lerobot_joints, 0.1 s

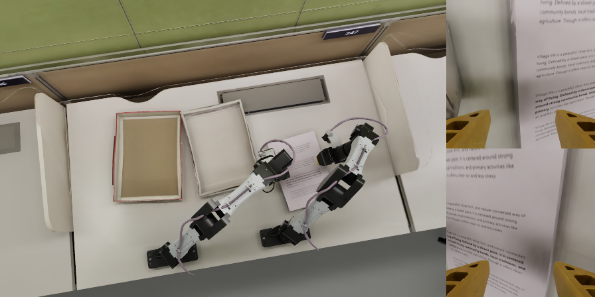R joints -47 126 99 -83 -15 -55, 267 -448 69, -3 42 -91, 9 -90 -42, 53. L joints -60 132 114 -54 8 -68, 241 -236 82, 5 -33 -94, 10 -94 34, 52. Camera 81 10 1431, 22 -4 -98, -18 -98 0
{"right_j1.pos": -46.6, "right_j2.pos": 126.0, "right_j3.pos": 99.4, "right_j4.pos": -83.4, "right_j5.pos": -15.0, "right_j6.pos": -54.7, "right_grip.pos": 56, "left_j1.pos": -60.5, "left_j2.pos": 132.1, "left_j3.pos": 113.9, "left_j4.pos": -53.5, "left_j5.pos": 7.6, "left_j6.pos": -67.6, "left_grip.pos": 56}

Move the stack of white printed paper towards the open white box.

{"right_j1.pos": -48.2, "right_j2.pos": 126.0, "right_j3.pos": 98.7, "right_j4.pos": -81.6, "right_j5.pos": -12.5, "right_j6.pos": -55.8, "right_grip.pos": 56, "left_j1.pos": -61.3, "left_j2.pos": 134.1, "left_j3.pos": 115.0, "left_j4.pos": -51.7, "left_j5.pos": 8.1, "left_j6.pos": -68.7, "left_grip.pos": 55}
